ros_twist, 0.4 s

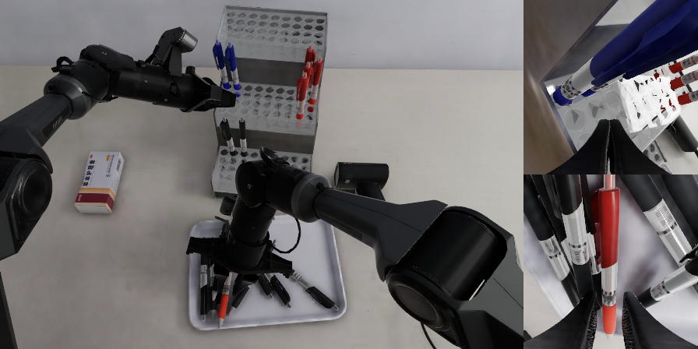R 219 79 37, -33 29 -90, -11 -96 -27, 18. L 505 96 165, 30 -78 -55, -52 -62 58, 0. Camera 12 5 718, 52 4 -85, 4 -100 -2

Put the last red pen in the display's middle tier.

right_twist: {linear: {x: -0.007, y: 0.005, z: -0.014}, angular: {x: 0.00, y: 0.00, z: 0.00}}
right_gripper: {position: 0.018}
left_twist: {linear: {x: 0.000, y: 0.000, z: 0.000}, angular: {x: 0.00, y: 0.00, z: 0.00}}
left_gripper: {position: 0.000}
